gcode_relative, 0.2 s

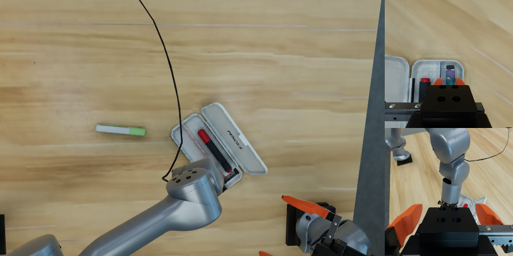R 123 -201 294, 27 71 -65, 92 -39 -4, 91. L 122 -154 24, -28 -31 -91, -62 78 -8, 20. Camera 341 -15 734, -12 -11 -99, 0 -99 11

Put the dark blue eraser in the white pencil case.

T2 G91 G1 X12.5 Y19.5 Z22.4 A-0.1 B0.0 C2.5 S21.0
